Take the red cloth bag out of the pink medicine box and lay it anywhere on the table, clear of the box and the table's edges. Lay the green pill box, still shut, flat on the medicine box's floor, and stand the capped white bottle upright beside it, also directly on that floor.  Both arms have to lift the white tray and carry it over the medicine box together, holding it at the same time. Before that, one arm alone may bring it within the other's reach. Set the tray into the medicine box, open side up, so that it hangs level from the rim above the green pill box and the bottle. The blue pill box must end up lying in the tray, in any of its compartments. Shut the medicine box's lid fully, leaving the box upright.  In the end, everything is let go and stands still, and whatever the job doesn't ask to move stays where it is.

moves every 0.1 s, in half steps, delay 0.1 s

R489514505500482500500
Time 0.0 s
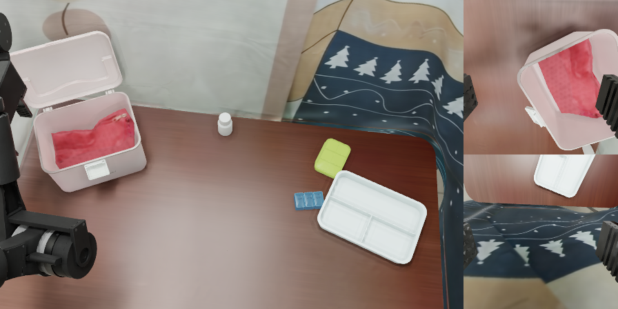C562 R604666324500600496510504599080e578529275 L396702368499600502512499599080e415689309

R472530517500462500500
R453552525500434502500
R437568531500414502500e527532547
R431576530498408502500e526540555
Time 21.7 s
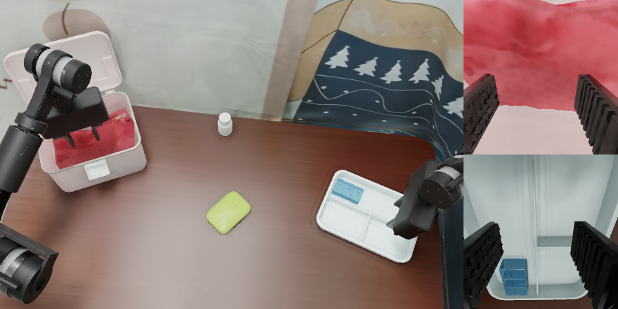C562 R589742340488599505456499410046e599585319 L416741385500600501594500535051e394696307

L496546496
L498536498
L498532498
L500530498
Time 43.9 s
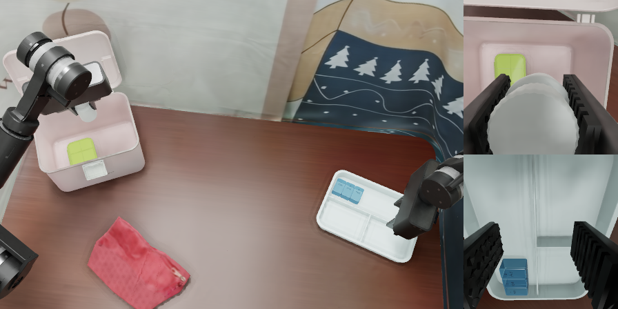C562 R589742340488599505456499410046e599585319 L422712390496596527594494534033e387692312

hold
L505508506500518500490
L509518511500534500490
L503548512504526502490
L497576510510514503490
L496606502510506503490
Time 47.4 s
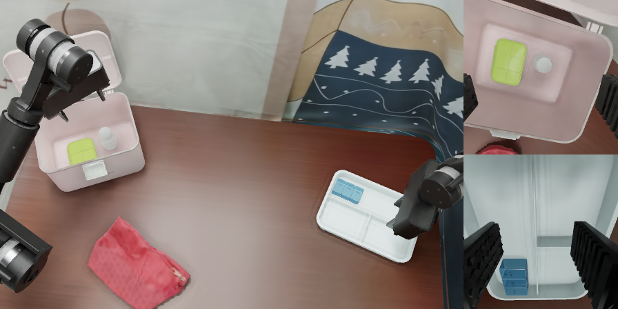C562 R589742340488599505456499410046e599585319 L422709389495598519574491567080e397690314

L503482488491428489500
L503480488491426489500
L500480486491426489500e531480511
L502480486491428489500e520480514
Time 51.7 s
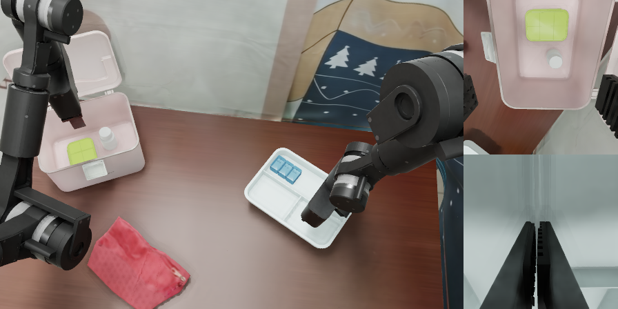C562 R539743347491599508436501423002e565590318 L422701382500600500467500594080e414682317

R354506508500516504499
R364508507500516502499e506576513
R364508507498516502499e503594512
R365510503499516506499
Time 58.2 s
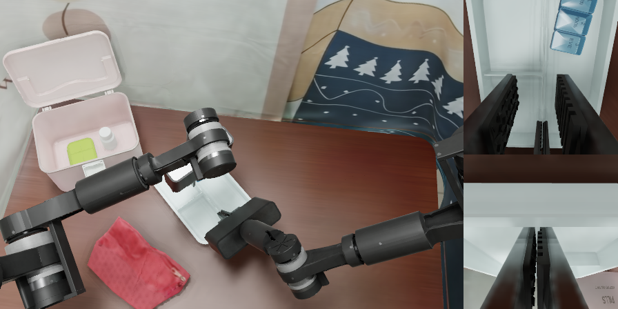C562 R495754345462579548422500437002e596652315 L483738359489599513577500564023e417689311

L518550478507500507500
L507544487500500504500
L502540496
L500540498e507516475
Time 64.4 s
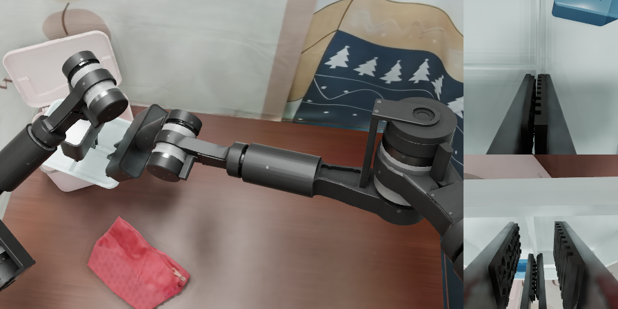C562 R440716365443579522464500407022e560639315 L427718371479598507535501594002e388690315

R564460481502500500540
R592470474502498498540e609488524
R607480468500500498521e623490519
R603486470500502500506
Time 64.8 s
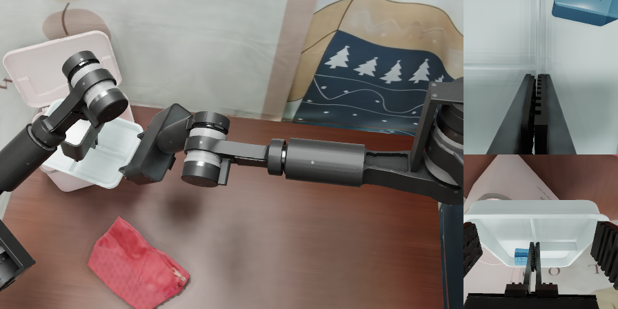C562 R457708358442579522464499407079e578634320 L427718371479598507535501594002e388690315

R594488475
R566490483
R545494491
R524498495
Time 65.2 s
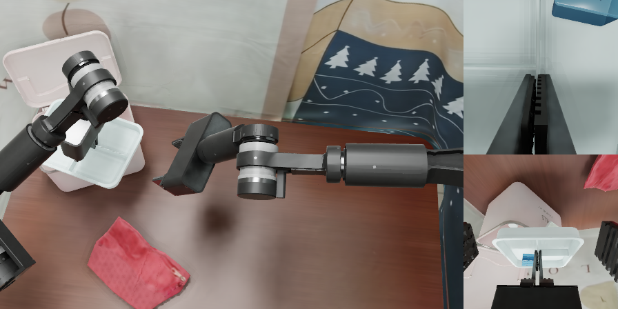C562 R470706354443579522464500407079e594632321 L427718371479598507535501594002e388690315

R508500501
hold
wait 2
L499500506498486498499
L498498514496472496499
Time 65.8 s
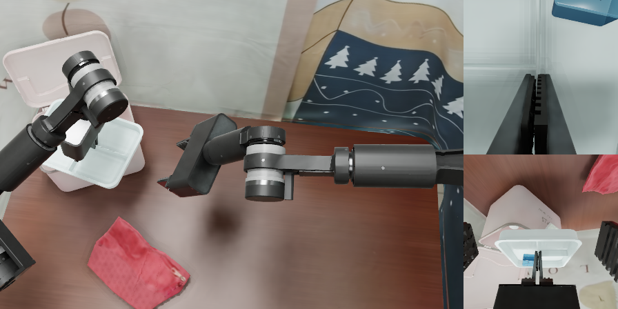C562 R472706354443579523464501407079e596632321 L426719372479598505530501595002e390689316

L498500516493464493499
L500496520493460493499
L500496522493458493499
L501496524493458493499
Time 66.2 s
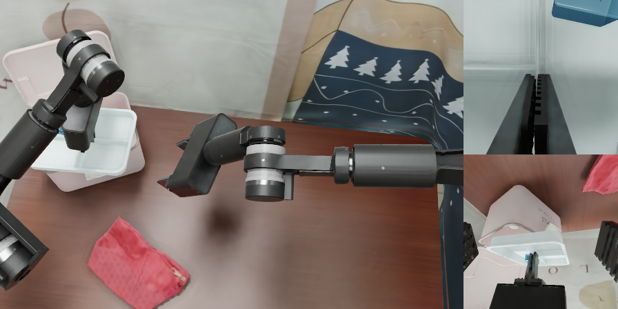C562 R472706354443579523464501407079e596632321 L425718376484599495501505600002e394687318

L500496532493460493499
L499496542493460493499
L496496541495466492499
L496496537495474494499
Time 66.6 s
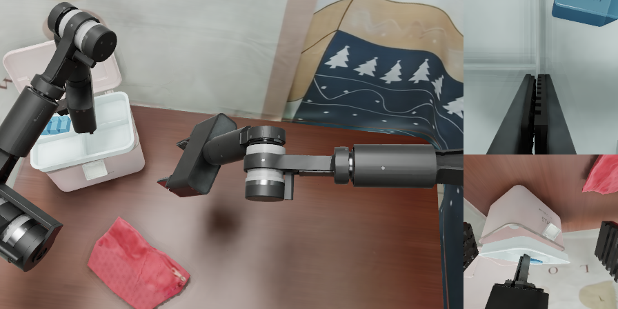C562 R472706354443579523464501407079e596632321 L424718383491599487472510596002e399682321

L498508520498486498499
L499520506
L498522500e484504500
L498520498e484502500
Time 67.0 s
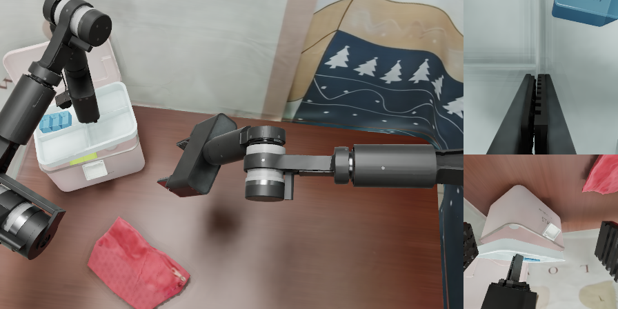C562 R472706354443579523464501407079e596632321 L426720386494599486467511594002e399680323

L484512502
L478506500
L476502501
L478502500
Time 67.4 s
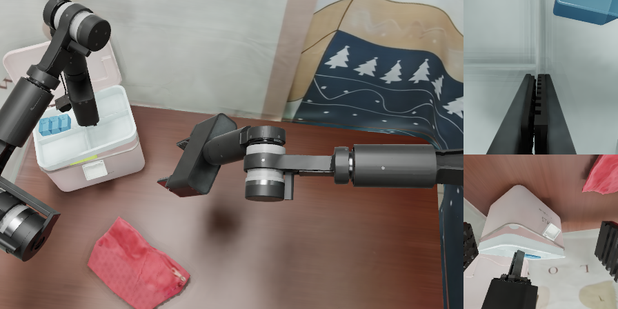C562 R472706354443579523464501407079e596632321 L422722387494599486466511594002e397681323

L486506502502500504499
L494512501503500508499
L500518498505500511499
L502522498506500513499
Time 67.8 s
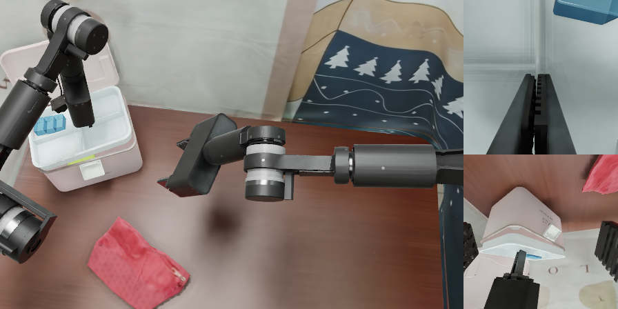C562 R472706354443579523464501407079e596632321 L420724387489599488466507594002e395682322

L506524495505502511499
L506522497505500511499
L510520497503500508499
L514514496502500504499
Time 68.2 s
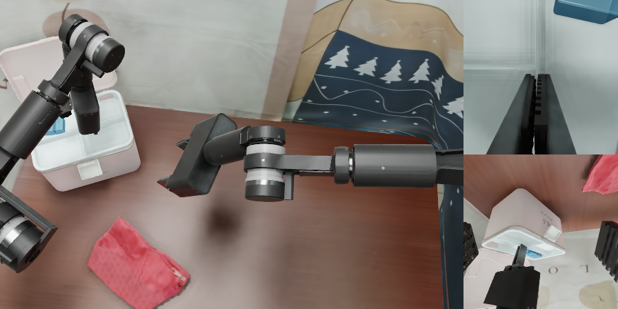C562 R472706354443579523464501407079e596632321 L420728387480598493466500594002e396684320

L508506499500500502519
L502504498500500502519
L500502500500500500508
hold
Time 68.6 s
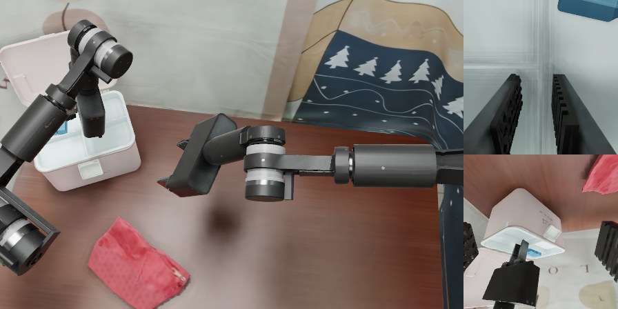C562 R472706354443579523464501407079e596632321 L421730387479598493466499594020e397684320

hold
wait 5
R500500482 L500474500
R502500464 L500450500
R503502433 L507452511505518509500
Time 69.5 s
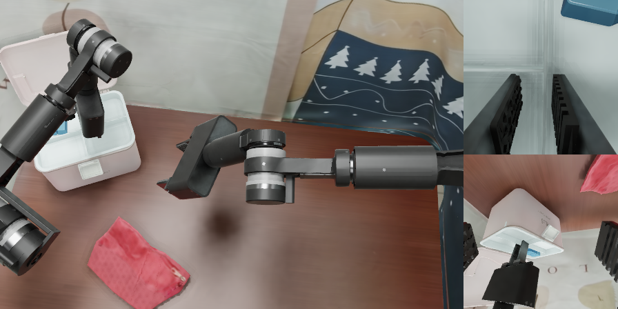C562 R472705350443579523464501407079e597632321 L421726386479597492466500594020e397683321

R502502411 L513462523510536517500
R502502405 L517472530513556525500
R503502415 L520480538513570531500
R501502437e500498500 L523482540516572532500
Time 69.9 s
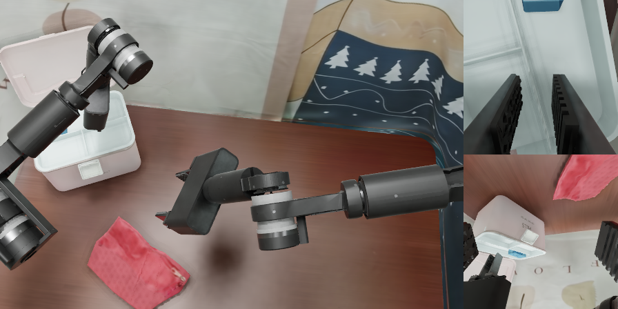C562 R473705332443579523463501407079e598635320 L426719392464593511506490599020e396680324

R499502458e498492502 L521482540516572532500
R502500480 L522484538516570532500
R499500494 L518482538516568532500
L513488529511550525500e483518488
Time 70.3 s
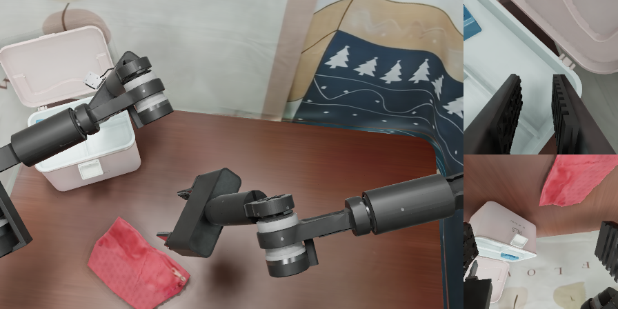C562 R474706327443579523463501407079e599635320 L431715401459580544560488579020e391678326

L508492517508534517500e497530476
L502504504503516506500
L502506498
hold
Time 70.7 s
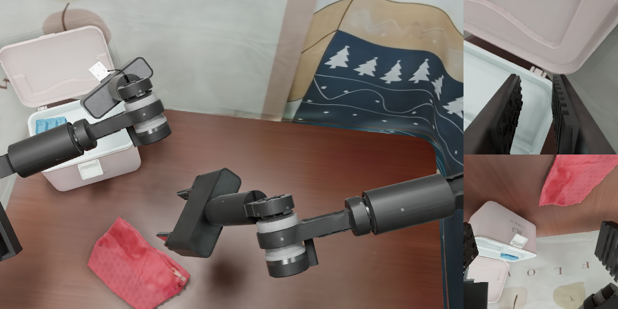C562 R473706327443579523463501407079e599635320 L432713404460575553572489569020e388681324

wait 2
L502502504500504502500e501506494
L509510511503518506500e502524480
L518518518505534509500e500544460
L518522518506542515500e498556446
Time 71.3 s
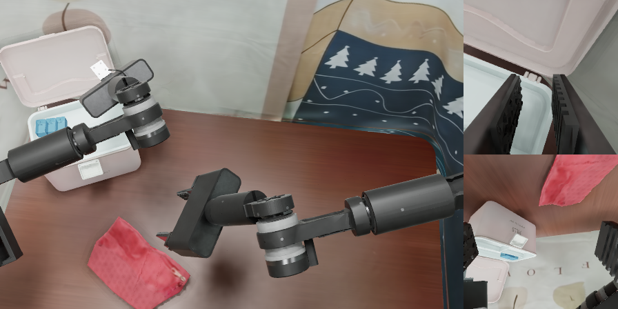C562 R473706327443579523463501407079e599635320 L433714408465571561582492557020e388685320

L514520515508540517500e500556442
L507516507508532517500e498548446
L502512502506520513500e500530464
L500508498500506504500e500512484
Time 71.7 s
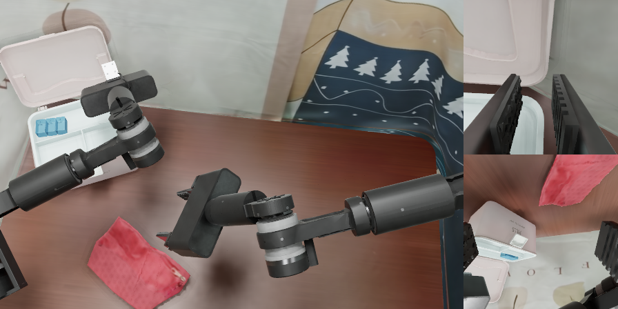C562 R473706327443579523463501407079e599635320 L435717411473563572594501535020e387693312

L500504498
hold
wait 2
L501506512
L503510526
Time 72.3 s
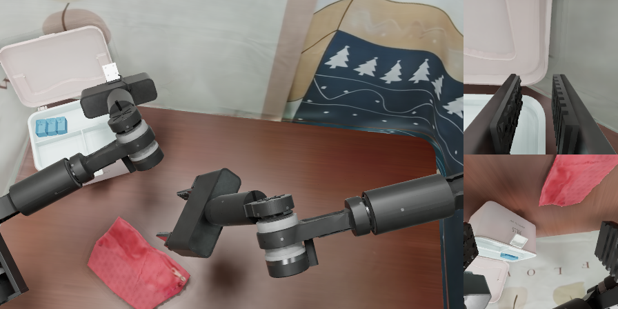C562 R473706327443579523463501407079e599635320 L435717411473564572594501535020e388694310

L499508526
L496504521
L494504519
L494504519
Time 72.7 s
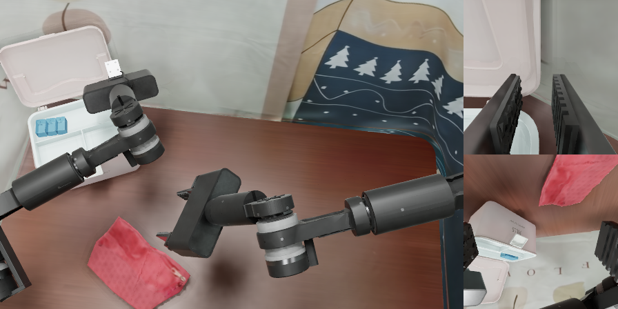C562 R473706327443579523463501407079e599635320 L435720415473564572594501534020e389693312

L494504515e506500499
L495504513e506502497
L499504506500500500480
L498500502500500500480
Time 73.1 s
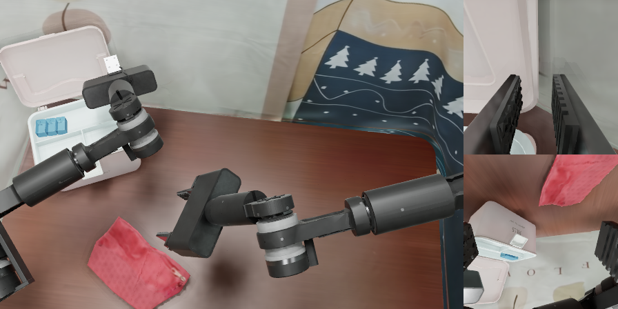C562 R473706327443579523463501407079e599635320 L434720418473564572594501535013e389693312

L500500500500500500494
L500500500500500500494
L500500500500500500494
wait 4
L500500498511500505494
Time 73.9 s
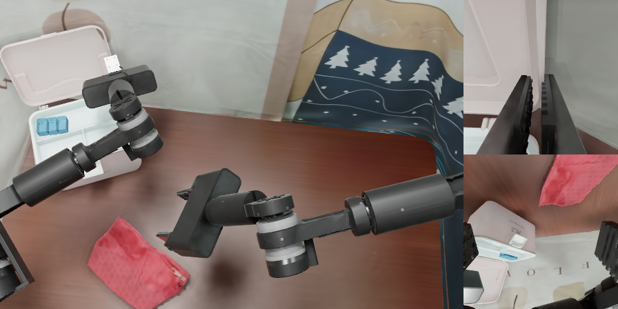C562 R473706327443579523463501407079e599635320 L434720418473564572594501534006e389693312

L501498494523500508494
L503502490527500509495
L503504488527500511495
L503504488527500511495
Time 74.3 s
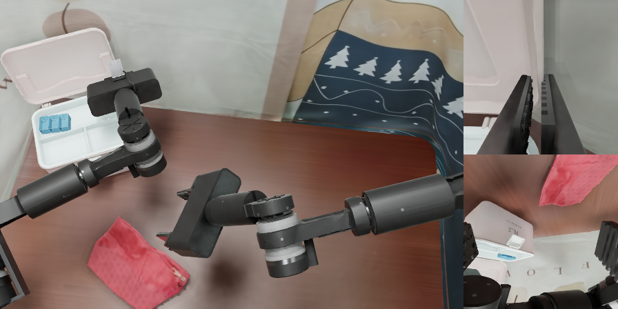C562 R473706327443579523463501407079e599635320 L436718418470546583594499534006e388696308

L503504490529500511495e508530459
L503506490525500511495e513530456
L500514486519500510495
L501506494510500503515
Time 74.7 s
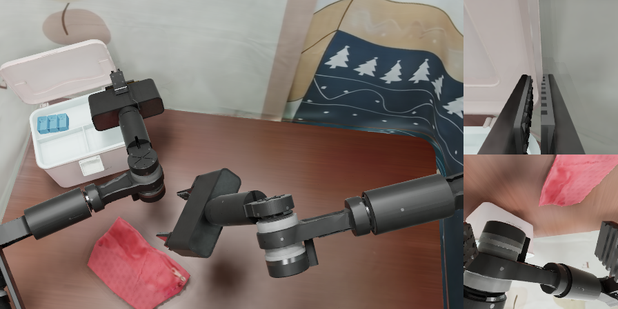C562 R473706327443579523463501407079e599635320 L435718416467525591594501534006e388700303

L500506498502500500515
L500500500500500500506
hold
hold
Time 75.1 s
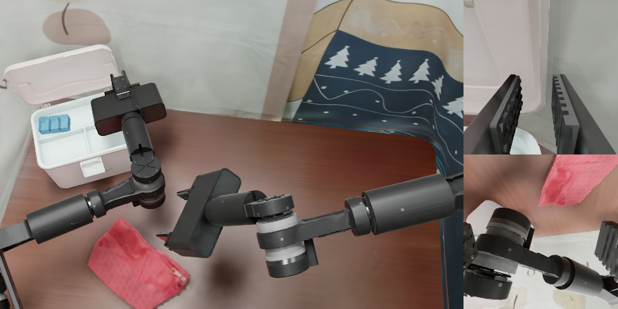C562 R473706327443579523463501407079e599635320 L436718416467524591594500534020e389701301

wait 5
L506502481
L514504462
L510480461482492484500
L502452468464482468500e561506483
L503420470457476456500e589486508
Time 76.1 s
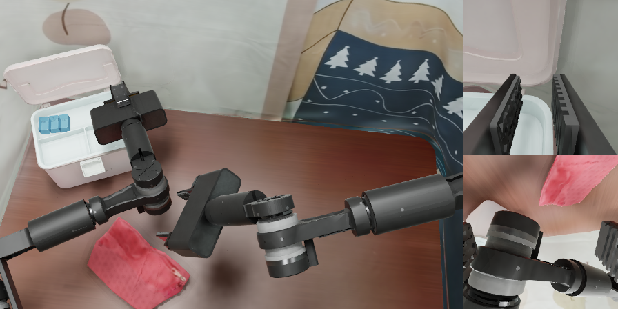C562 R473706327443579523463501407079e599635320 L436715408464540584591497541020e395701300

L502408466450472449500
L507396469450470445500
L507396471448470445500
L509392475450472447500e561388598
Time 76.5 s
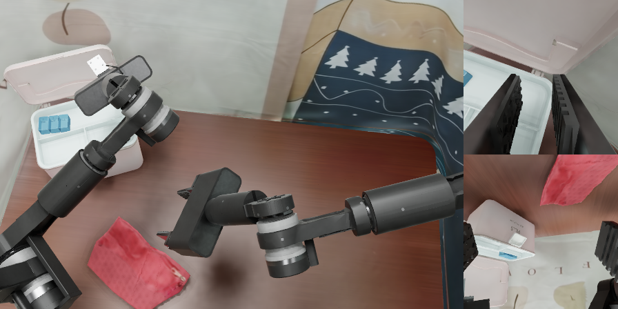C562 R474706328443579524463501407079e599635320 L434698399471582550575487565020e413690309

L508392477454472451500e531382599
L499410488466480466500
L493436495477484476500
L504468500491492487500e495468527
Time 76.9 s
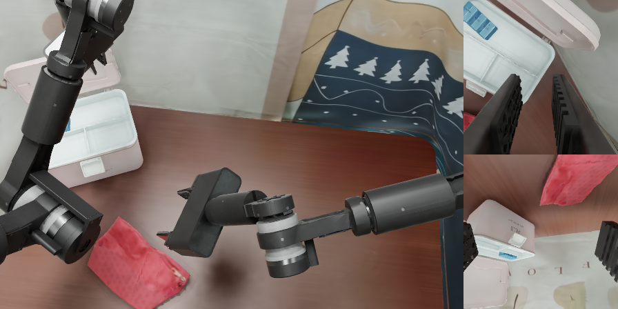C562 R474706328443579524463501407079e599635320 L435681394491597521559489580020e421673323

L502488504e483490514
L498498500
L498500500
hold
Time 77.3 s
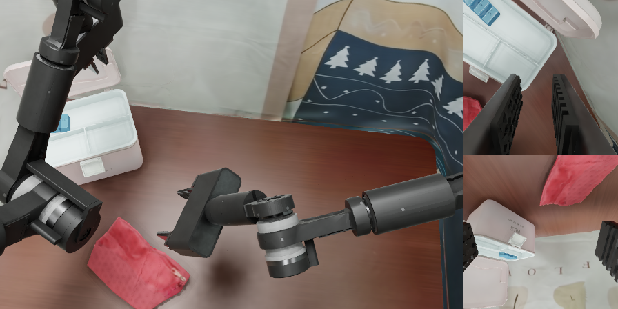C562 R474706328443579524463501407079e599635320 L437680394493598519559489580020e421670325

L489496507500492500500e500496502
L460492521504470500500e505490506
L425488534506444499500e509482507
L401488535506428497500e515474508
L388490527506420499500e517470508
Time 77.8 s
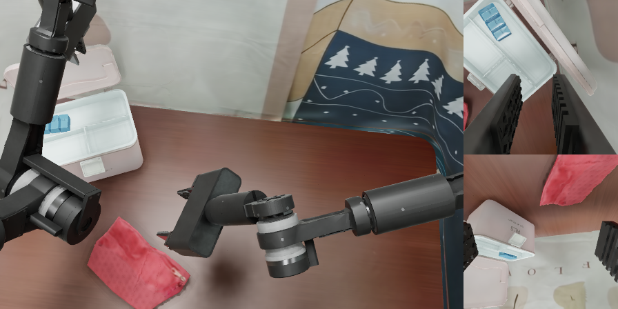C562 R474706328443579524463501407079e599635320 L423679399486597519531486594020e421668326

L391496512502420502500e519468508
L407502500500430502500e517468508
L431504494500446502500e515476504
L459502494500468502500e510484503
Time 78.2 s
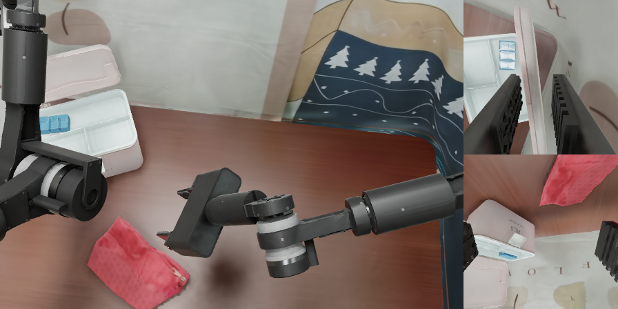C562 R474706328443579524463501407079e599635320 L400678401474596510472483594020e425662327

L486500498500490500500e504492502
hold
hold
hold
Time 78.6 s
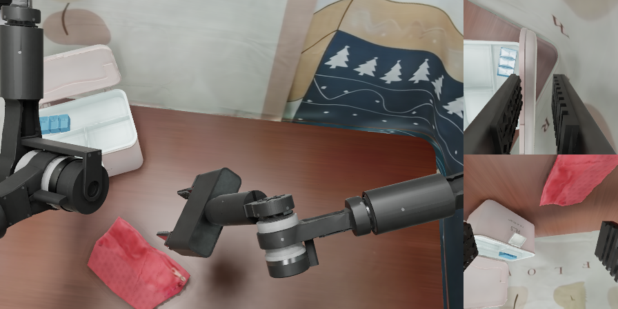C562 R474706328443579524463501407079e599635320 L398678401474596509467483593020e426661327

hold
L502514496500500500540
L505528489500500500540
L505544489498500500524
L503554494e462548488
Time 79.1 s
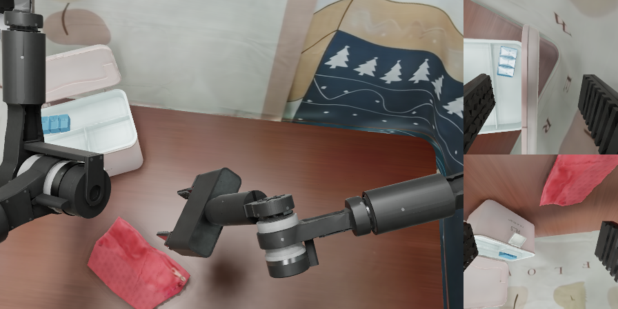C562 R474706328443579524463501407079e599635320 L399681400474596509468482593058e426663326

L502548496e451548491
L490540497
L494524497
L500508498
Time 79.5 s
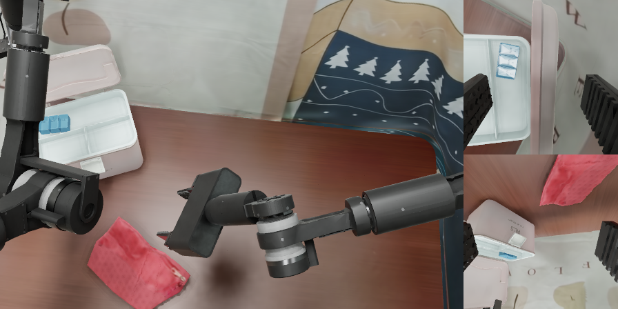C562 R474706328443579524463501407079e599635320 L400691399474596508468483593060e421670324

hold
hold
L506508481500500500487
L512514462498500500487
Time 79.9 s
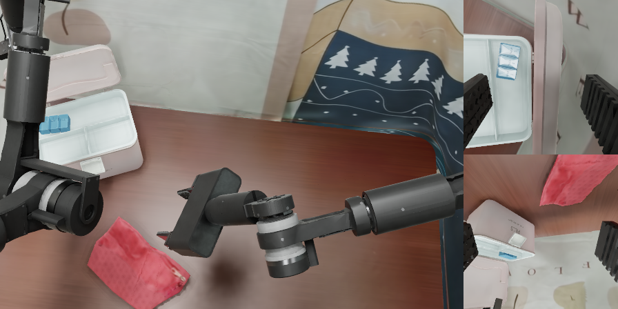C562 R474706328443579524463501407079e599635320 L400691398474596509468482593052e421672322

L518526448e487546471
L521532439498500498500e480554466
L520540441496502498512
L518548446496500498513
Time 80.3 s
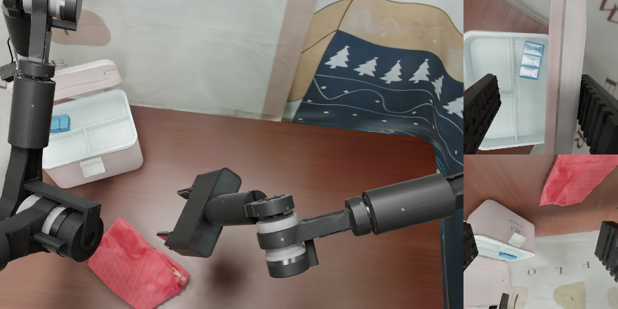C562 R474706328443579524463501407079e599635320 L404697387475597507468485593056e419681316

L519556454498500500523e481552458
L516564460498500500519e467554457
L506564467498502500505
L507562471
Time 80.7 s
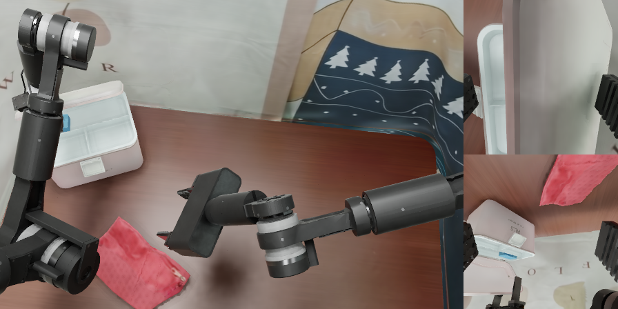C562 R474706328443579524463501407079e599635320 L407707379475597506468486594080e417689308

L509552473e470534469
L509546477e459530476
L502538482
L506532479
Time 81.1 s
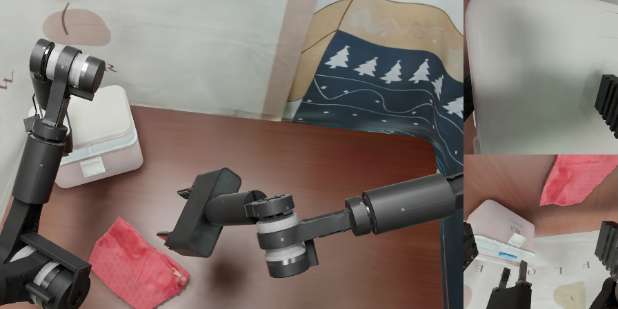C562 R474706328443579524463501407079e599635320 L410717374476597506468486594080e413696302

L506522485
L505516489e466510498
L503512494e456510505
L496512496
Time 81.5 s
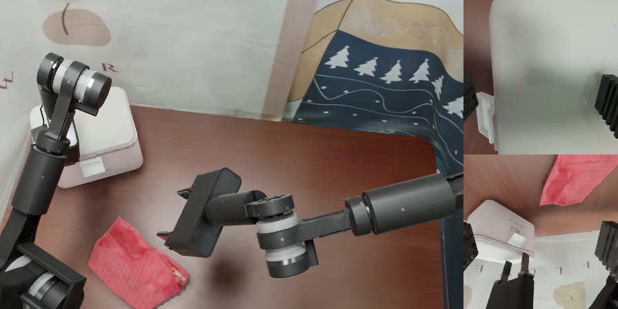C562 R474706328443579524463501407079e599635320 L411722372476597506468486594080e409699299

L496508498
hold
hold
hold
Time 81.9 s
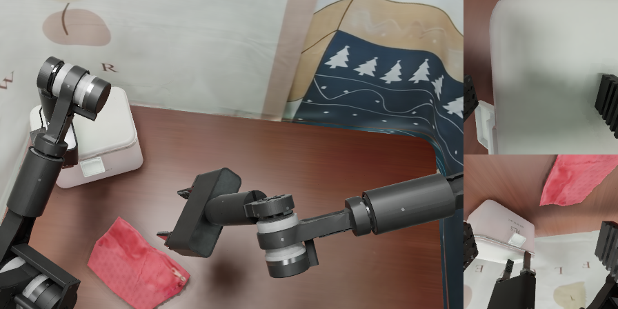C562 R474706328443579524463501407079e599635320 L411723371475597506468486594080e407699300

L500482500
L500466500
L496442515
L491422531e483460562
L489422542e477454567
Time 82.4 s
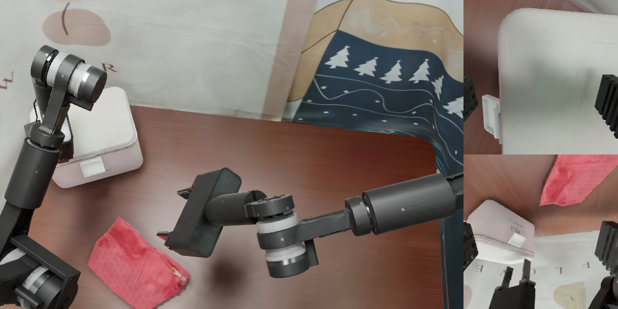C562 R474706328443579524463501407079e599635320 L410713373476597505468487594080e407695305

L483430544
L488448534
L492464523
L497482512
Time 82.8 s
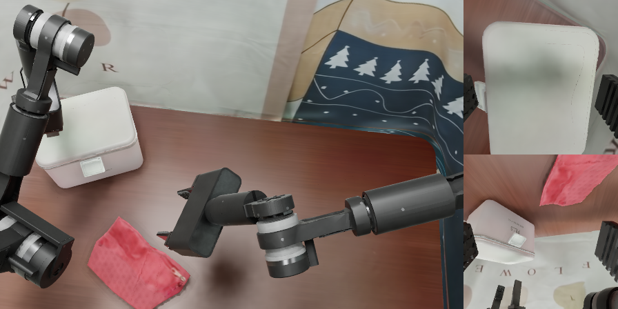C562 R474706328443579524463501407079e599635320 L408702380476597506468486594080e404688314

L498494504e487496508
Le486500504
hold
hold
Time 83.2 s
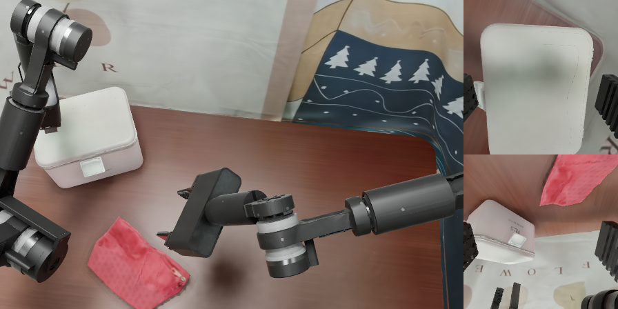C562 R474706328443579524463501407079e599635320 L408701380476597506468487594080e403687316

hold
hold
hold
hold
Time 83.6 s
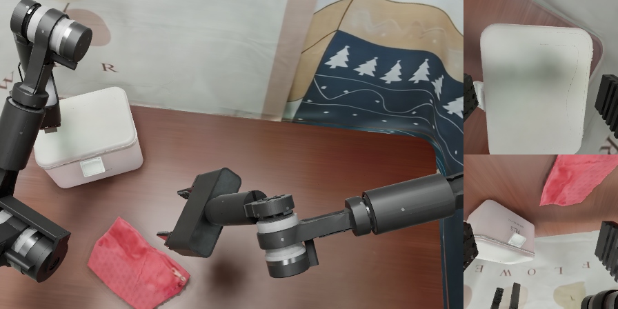C562 R474706328443579524463501407079e599635320 L408701380476597506468487594080e403687316

hold
hold
hold
hold
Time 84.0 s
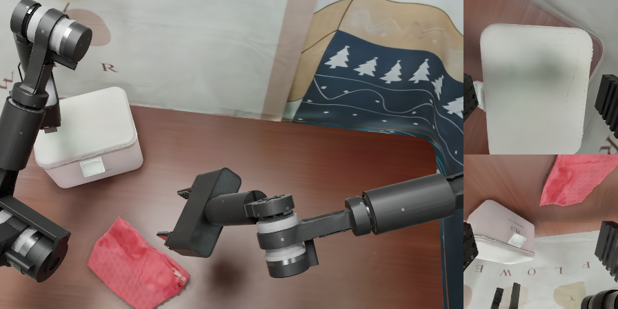C562 R474706328443579524463501407079e599635320 L408701380476597506468487594080e403687316

hold
hold
hold
hold
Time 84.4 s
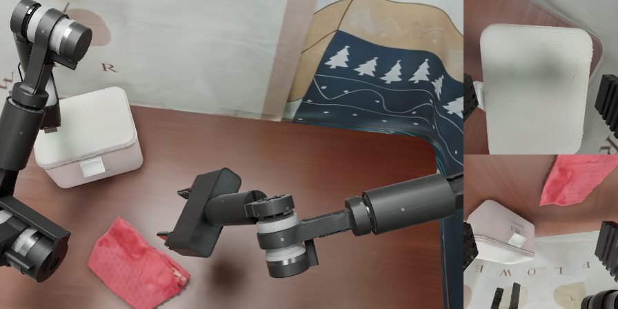C562 R474706328443579524463501407079e599635320 L408701380476597506468487594080e403687316

done
